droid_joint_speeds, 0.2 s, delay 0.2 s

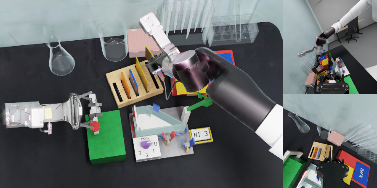R joints 75 22 -78 -68 86 47 -24, 635 -26 161, 59 27 -76, 51 -86 9, 4. L joints -40 56 42 -87 -36 -15 -63, 441 131 255, 15 -95 -29, -91 -2 -41, 17. Camera 96 35 1084, 42 -2 -91, -4 -100 0

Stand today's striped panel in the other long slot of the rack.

[-0.05, -0.09, -0.01, 0.18, -0.08, -0.06, 0.10, 1.00, 0.00, 0.00, 0.00, 0.00, 0.00, 0.00, 0.00, 0.74]
